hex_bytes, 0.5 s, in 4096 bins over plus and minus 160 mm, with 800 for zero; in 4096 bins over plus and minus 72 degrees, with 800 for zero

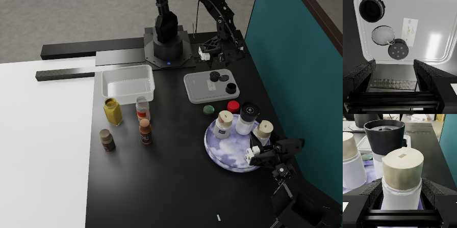R 286 748 470, -23 11 97, 97 -1 23, 49. L 179 725 760, 3 100 -3, -98 3 -20, 58. Camera 815, 0 81 59, 100 0 0

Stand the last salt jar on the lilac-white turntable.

7E98007FE800800800E717F37F98038037FB7FF000
